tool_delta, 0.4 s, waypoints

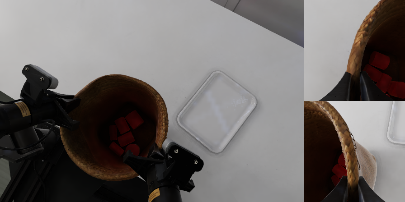R 14 511 -12, -9 79 60, 82 40 -41, 13. L -192 525 108, 47 80 37, 80 -22 -55, 14. Camera 768, 0 98 20, 100 0 0

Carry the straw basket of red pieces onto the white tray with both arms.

R514491479500501501487 L514506482500500500486
